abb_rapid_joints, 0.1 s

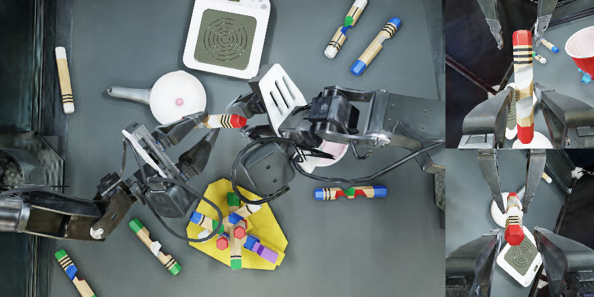R joints -14 -6 14 9 34 -61, 92 7 258, 9 72 -68, 70 44 56, 35. L joints -12 -4 45 -74 -56 82, 89 55 215, 64 -74 -19, -70 -46 -55, 22. Camera 7 -5 863, 7 6 -100, 0 -100 -6
T_ROB_R: MoveAbsJ [-13.8,-5.7,14.5,8.9,34.1,-60.8], vmax, fine, tool0;
T_ROB_R: g_MoveTo 35.0;
T_ROB_L: MoveAbsJ [-12.2,-4.0,45.1,-74.2,-56.3,82.1], vmax, fine, tool0;
T_ROB_L: g_MoveTo 21.8;

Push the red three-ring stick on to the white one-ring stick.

T_ROB_R: MoveAbsJ [-13.6,-5.5,14.6,9.0,34.2,-61.0], vmax, fine, tool0;
T_ROB_R: g_MoveTo 36.0;
T_ROB_L: g_MoveTo 0.0;
